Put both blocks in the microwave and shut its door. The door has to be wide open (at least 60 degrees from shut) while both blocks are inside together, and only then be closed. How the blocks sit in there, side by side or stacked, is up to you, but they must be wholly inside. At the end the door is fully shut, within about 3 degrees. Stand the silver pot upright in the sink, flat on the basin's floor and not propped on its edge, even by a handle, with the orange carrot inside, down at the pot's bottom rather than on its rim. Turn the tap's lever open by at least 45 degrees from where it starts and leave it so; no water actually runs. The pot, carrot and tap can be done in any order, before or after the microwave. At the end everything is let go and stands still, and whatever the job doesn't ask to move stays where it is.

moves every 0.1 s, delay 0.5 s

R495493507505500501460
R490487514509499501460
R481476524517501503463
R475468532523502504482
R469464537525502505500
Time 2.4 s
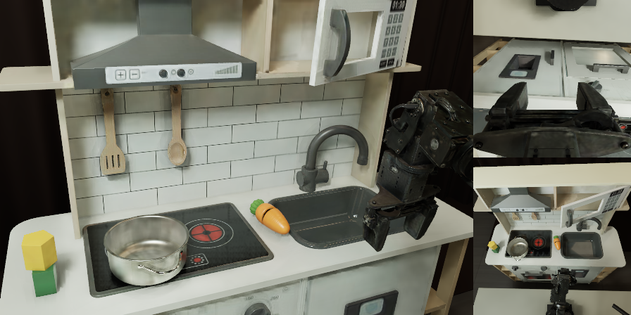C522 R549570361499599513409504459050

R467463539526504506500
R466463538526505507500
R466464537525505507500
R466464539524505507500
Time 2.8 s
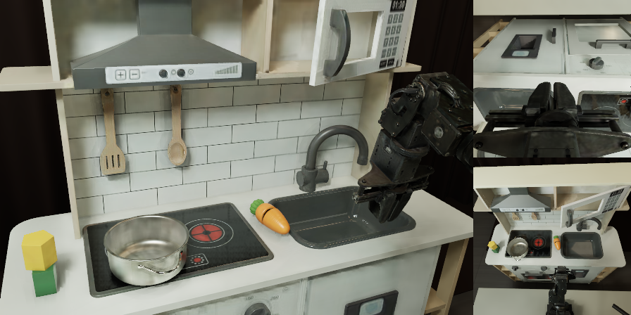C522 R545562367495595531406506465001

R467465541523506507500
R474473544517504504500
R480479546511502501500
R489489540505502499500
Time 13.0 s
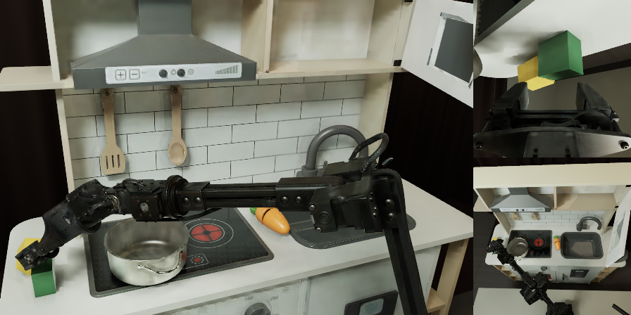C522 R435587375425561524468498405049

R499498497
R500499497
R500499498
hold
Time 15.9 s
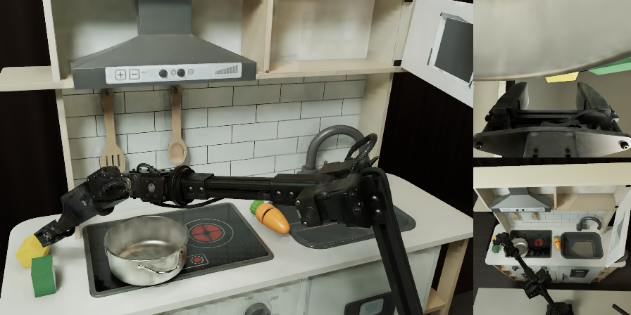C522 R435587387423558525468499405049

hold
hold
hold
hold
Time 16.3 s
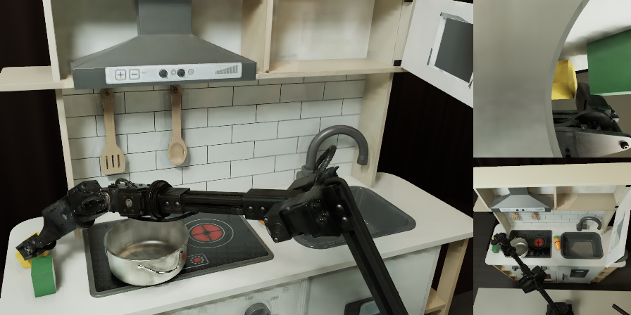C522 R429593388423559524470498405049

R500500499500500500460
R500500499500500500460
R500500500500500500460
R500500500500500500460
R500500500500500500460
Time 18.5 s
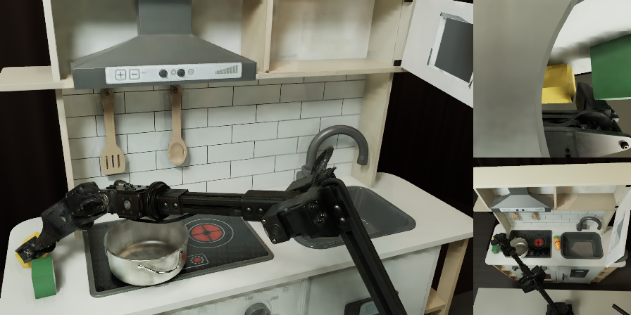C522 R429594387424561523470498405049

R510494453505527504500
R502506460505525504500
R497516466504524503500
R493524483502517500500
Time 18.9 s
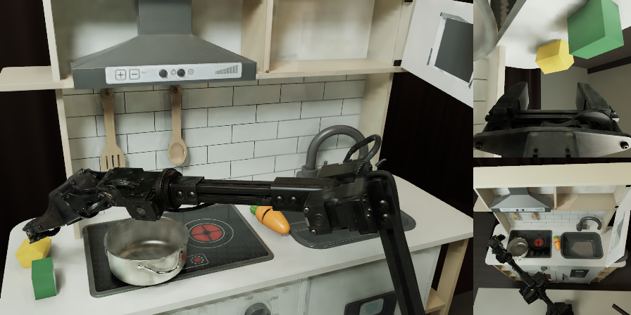C522 R437582381433558546442498419049

R491528496501511499500
R496518503501507499500
R500508504
R500501503
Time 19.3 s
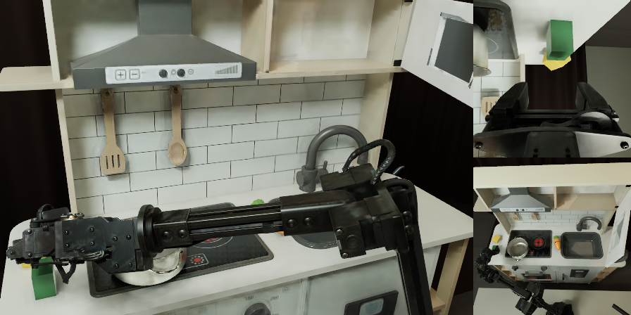C522 R443581367455551573414497449049

R501498502
R501499502
R501499502
hold
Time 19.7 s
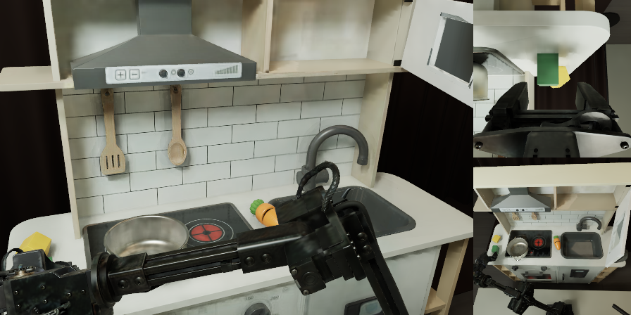C522 R440589363466551579408499461049

hold
hold
hold
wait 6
R498507512499499500500
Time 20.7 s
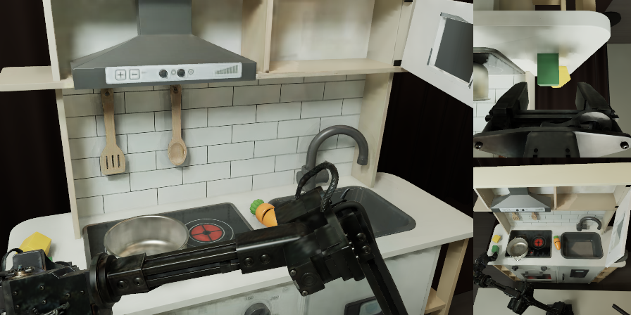C522 R440589363466550580408499462049

R497513523499498500500
R496516527
R494515525
R495512515
R497507506
R498502501501499500460
R497501499501499500460
R498501499500499500464
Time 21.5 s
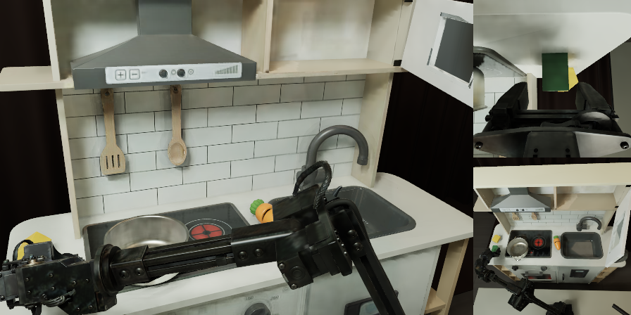C522 R439592371467551580407498462049

R499501499500499500475
R499502499500499499475
R499502499500499500475
hold
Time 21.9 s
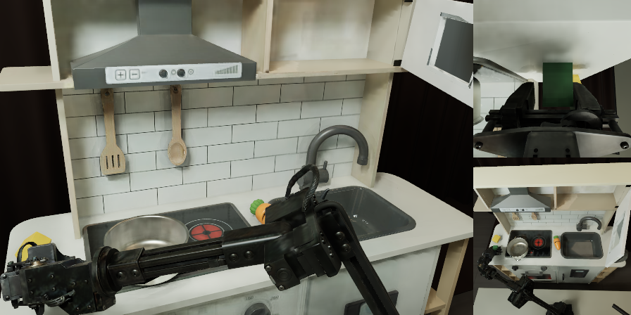C522 R438594374468550580407499463031

hold
hold
hold
R501488499
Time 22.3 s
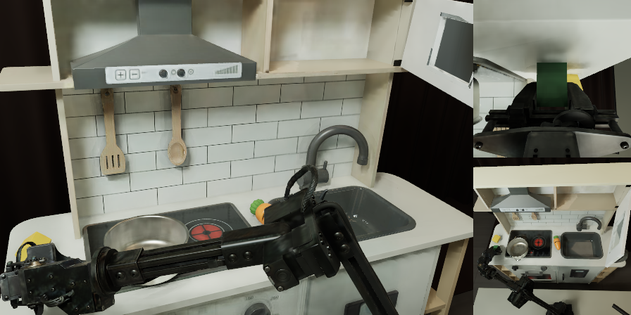C522 R438594374467550580407499463025

R503477499
R517462504502500501490
R529451508503500502490
R545448519502500503490
R555454529502501504490
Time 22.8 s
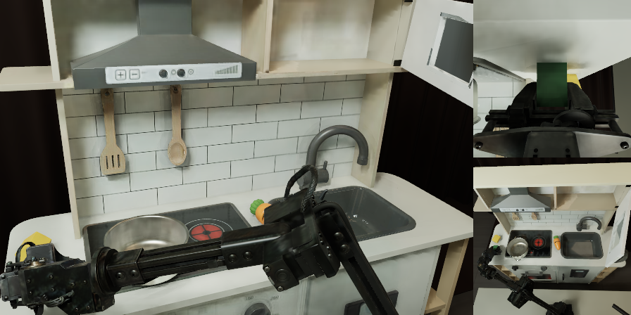C522 R438594374467550580407499462025

R561458535502503503490
R560459534502504503490
R561459533502504504490
R561461532501505503490
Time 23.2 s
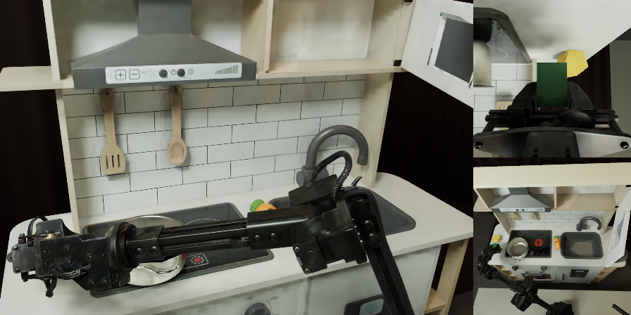C522 R444583375465548580409501459025

R562461533502507503490
R562462533502507503490
R563463533502508503490
R564463533503509504490
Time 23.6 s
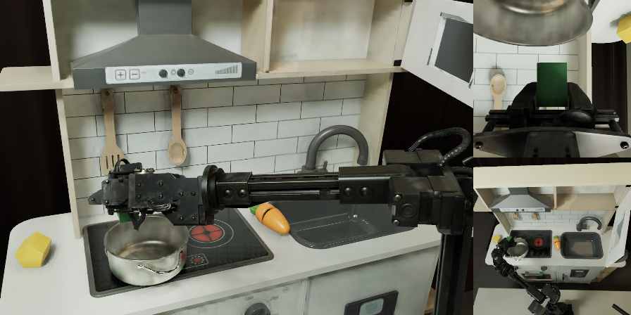C522 R466570387466546582408501461025

R564464532503510503490
R565464532503511503490
R564463532503511503490
R565463531503511502490
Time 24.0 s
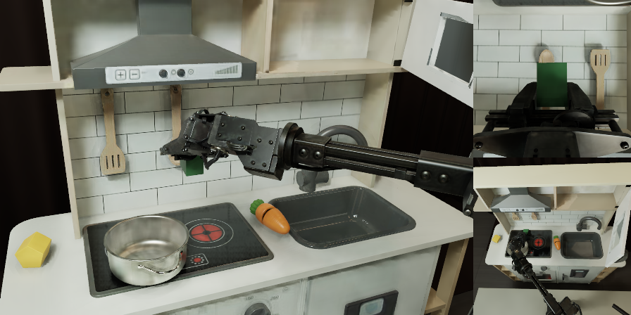C522 R487557399470545584406501466025

R565464531503511502490
R565465531503511502490
R561470535502510501490
R558476539500509500490
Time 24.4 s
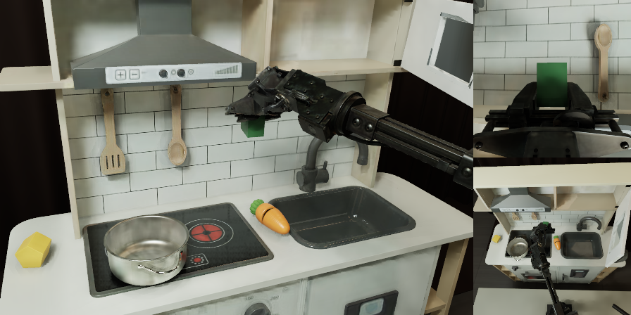C522 R509546412478544587403501475025

R543488549500507500490
R529497556500505501490
R512509558
R502516558
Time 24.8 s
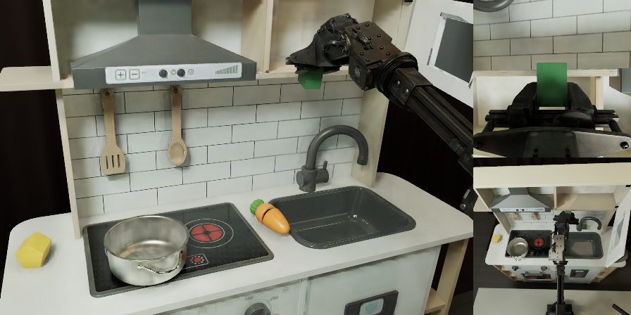C522 R532529423485536592401499484025

R498522542498500500490
R497526526
R498516511
R499508504
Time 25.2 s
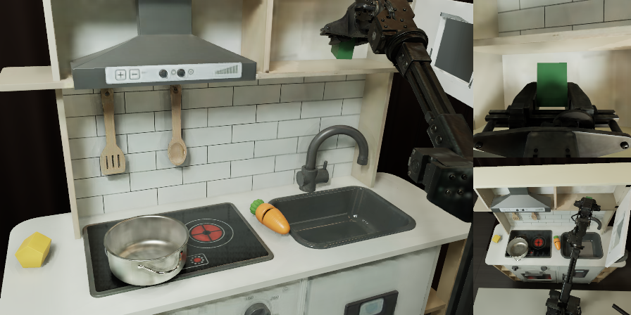C522 R545521441492533594400499492025

R500504501499499500514
R499504501499499500514
R500504501498500500512
R500502500
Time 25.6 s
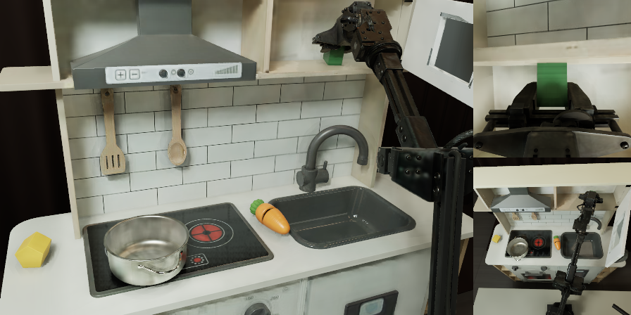C522 R545527455492534594400499492025

hold
hold
hold
hold
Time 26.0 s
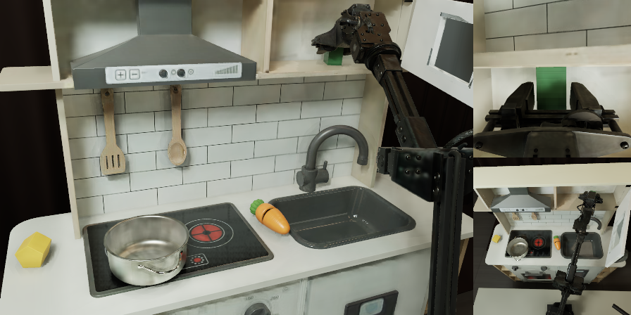C522 R545528455492534594400499492037

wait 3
R501498490
R502496479
R503492460498499500500
R503483444
R487490440499492500500
R472499441499486500500
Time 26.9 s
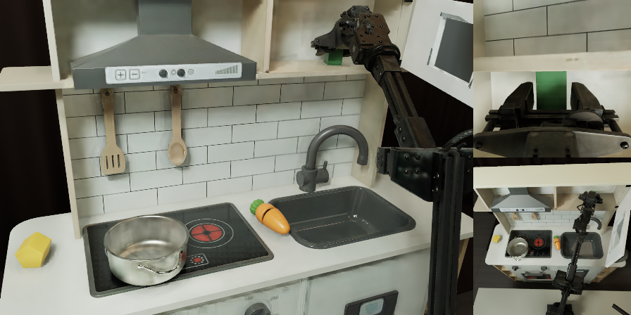C522 R545529456492536593400499492038

R458512454498480499512
R445520465498474499512
R442525471497473499507
R442528472496473499500
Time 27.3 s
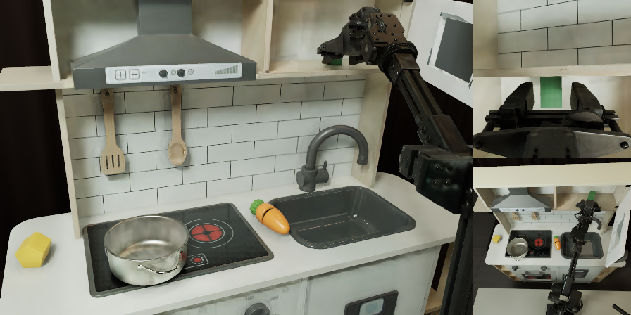C522 R545530441490540591401499490038

R441527472497473499500
R442528472497474498500
R441530472497473497500
R441531472497473497500
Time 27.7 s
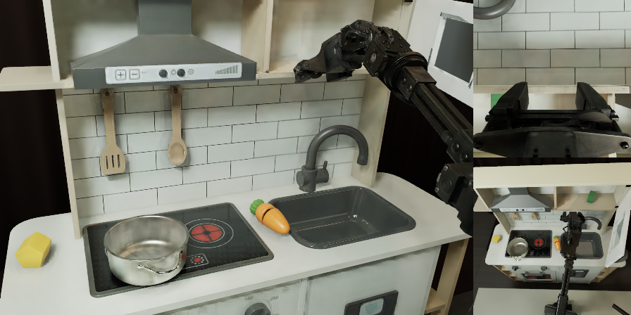C522 R529537425466545582408499462049

R441532473496474497500
R441535473496474496500
R441535473497474495500
R441536472496475495500
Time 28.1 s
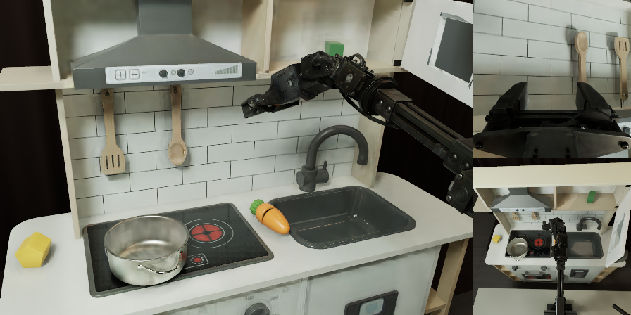C522 R507547415440549563428500431049

R441537472496476495500
R441536472497477495500
R441536473498479494500
R441536474498482494500
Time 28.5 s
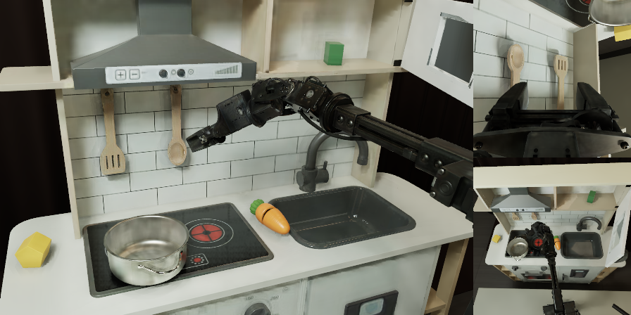C522 R485558405424553537457501410049

R443534477498488495500
R447532480499492495500
R458526484499496495500
R470519488499498497500
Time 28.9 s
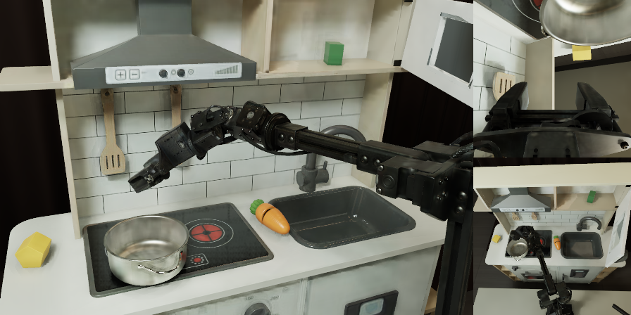C522 R463571396420559512485501401049

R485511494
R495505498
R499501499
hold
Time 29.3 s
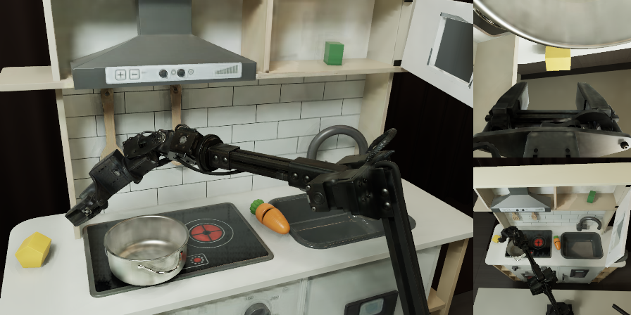C522 R443581389422563500500500400049

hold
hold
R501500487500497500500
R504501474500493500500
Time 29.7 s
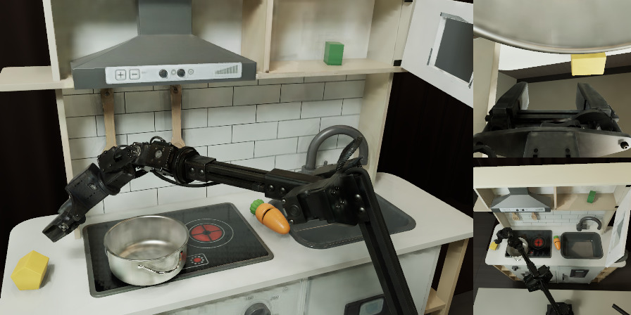C522 R437584387423564498502499400049

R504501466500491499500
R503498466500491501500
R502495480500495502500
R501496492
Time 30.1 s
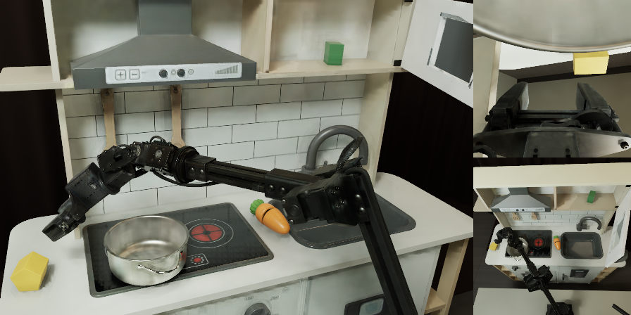C522 R437584386424564498502499400049

R500496499
hold
R501498500
hold
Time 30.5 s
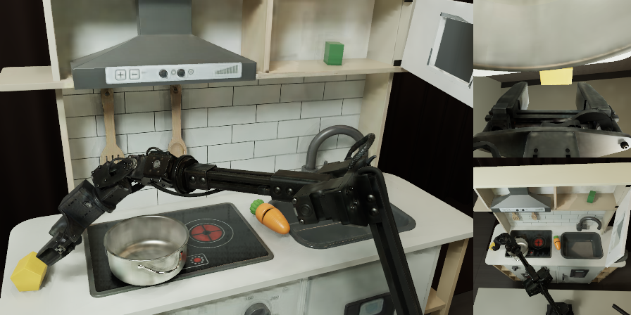C522 R438587376426566489513498401049

hold
R500498500
hold
hold
hold
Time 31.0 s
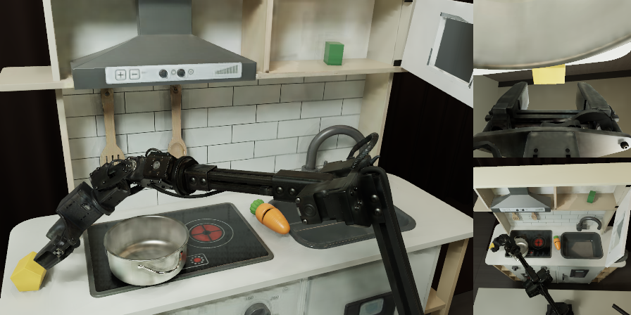C522 R438587374426566489514498401049

R494507501
R488514502
R483520501
R480525499
R482523496
R485519496
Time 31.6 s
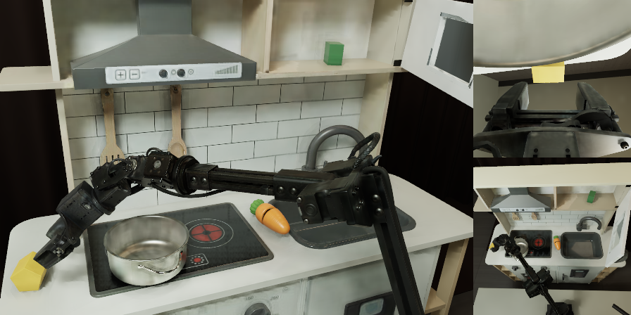C522 R438586374425566489513499401049

R490512497
R494508498
R497505498
R498504499
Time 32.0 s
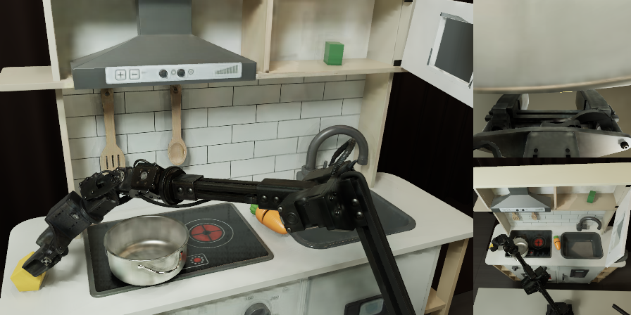C522 R433592375425565490513499401049

R498502499
R499502499
R499502499
R498503499500500500460
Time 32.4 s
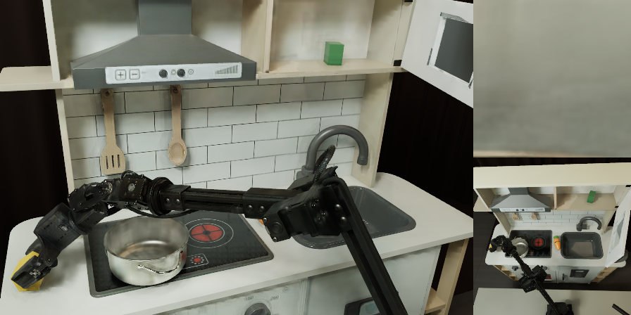C522 R430595374425565489514499401049

R499502500500500500460
R500502499500500499462
R500501500500500500462
R499501500500500500461
R500501500
hold
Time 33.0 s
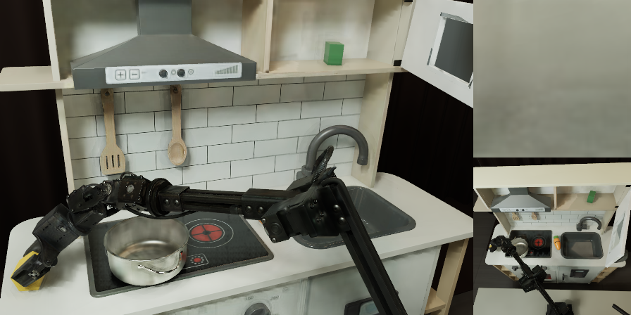C522 R429595374425565489514500401039

hold
hold
hold
R501489500
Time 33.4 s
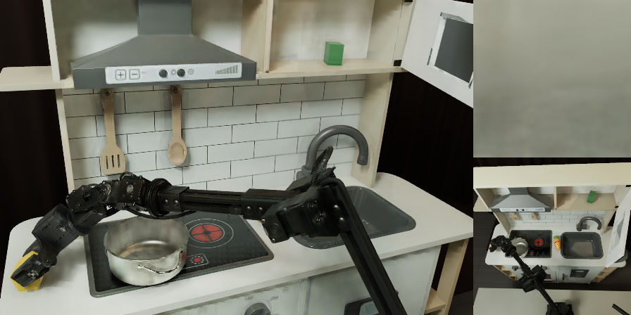C522 R429595374425565489513499401039

R502477499499500501490
R516461505500503504490
R530451510500507505490
R546443520501513507490
R557448530502518506490
R563454536502521505490
R562453535502521506490
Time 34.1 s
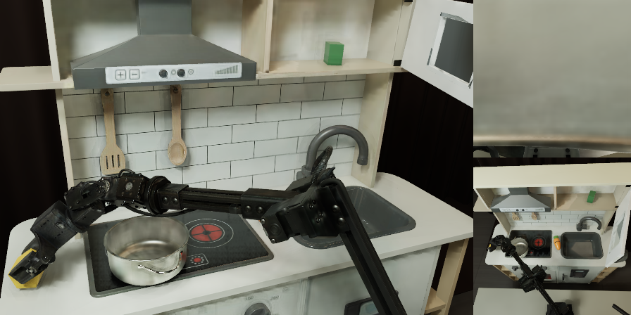C522 R430593374425565489513498401039

R562454534502522506490
R562456534503523505490
R563457533503524504490
R563457533503525504490
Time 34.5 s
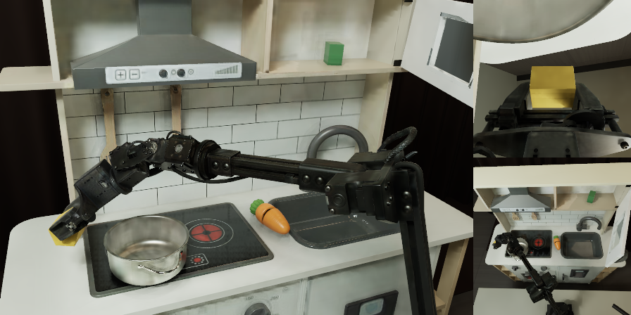C522 R446577380421562501497497400039

R564458532504525504490
R564460531504526503490
R564460531503527503490
R564459531504528503490
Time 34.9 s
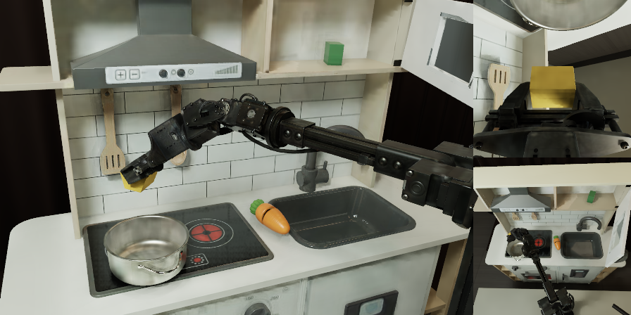C522 R468562393422557526467498406039

R565459530505528503490
R563461529504527502490
R562463531504528502490
R558466534504527502490
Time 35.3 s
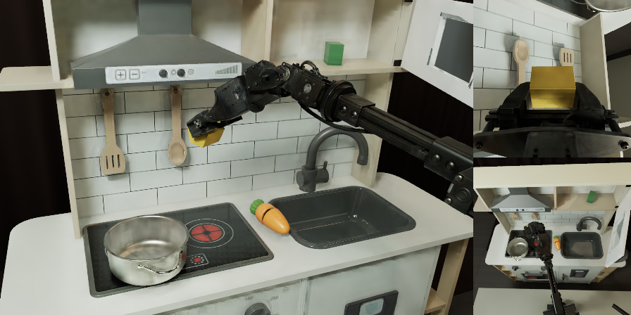C522 R491549405434554552437498422039

R541479544503520501490
R525491556502515500490
R507505559500508500490
R495514558499503500490
